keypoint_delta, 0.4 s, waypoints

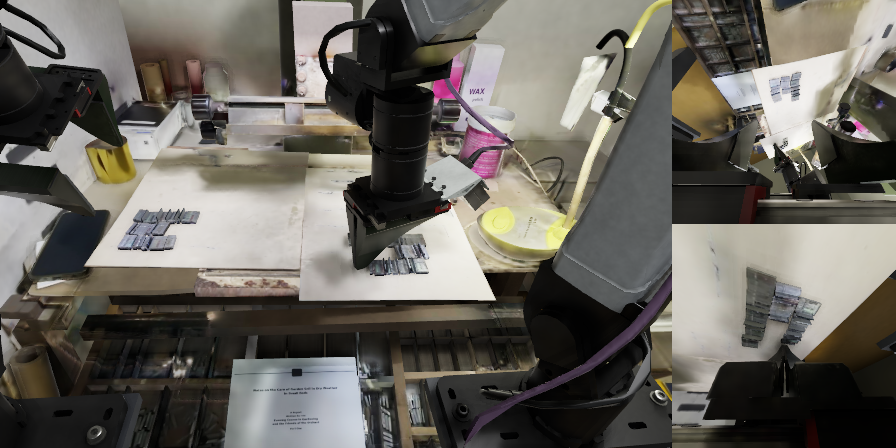R 50 329 366, 6 100 -2, 37 -4 -93, 0. L -242 225 370, -6 93 37, 3 -37 93, 86. Camera 347, 3 61 79, 100 -4 0

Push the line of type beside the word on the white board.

R500500502498500500498500500 L500500500501499504499502496
